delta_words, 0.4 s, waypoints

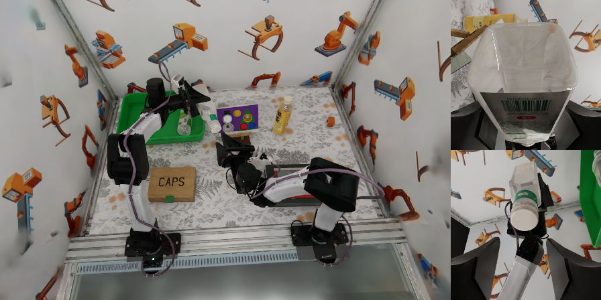R -27 725 486, -21 -5 98, -32 95 -3, 57. L -90 711 652, 93 9 35, 12 -99 -5, 55. Camera 950, -2 85 52, 100 2 0

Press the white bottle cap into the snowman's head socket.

R left 10 up 1 away 30 ccw 1 open 1 L up 2 near 1 tipaway 0 close 3
